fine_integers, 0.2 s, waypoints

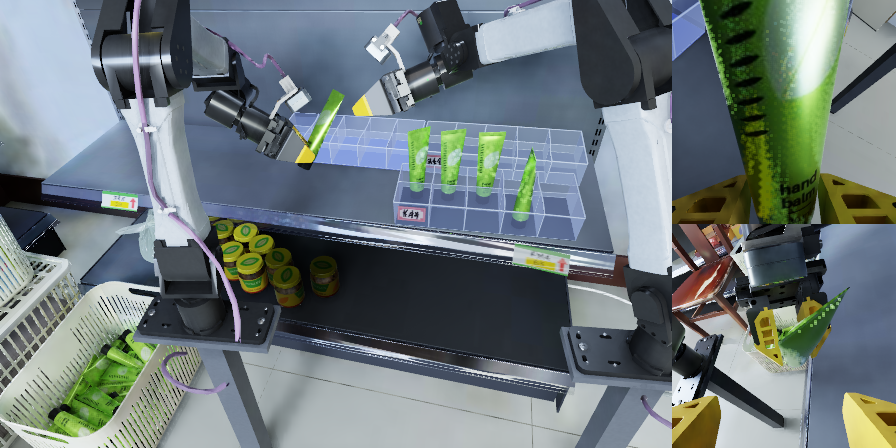R 334 105 645, -20 92 -33, 91 5 -41, 57. L 309 203 568, 3 -83 -56, -91 -26 34, 29. Camera -416 1 1016, 75 17 -64, 16 -98 -8
33444,10511,64529,-15345,-12117,-6032,5733,30851,20312,56753,19036,-11888,6718,2944

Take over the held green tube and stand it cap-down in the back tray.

33592,10658,65516,-14608,-12323,-6139,5806,29426,19107,58660,18329,-11638,6922,0
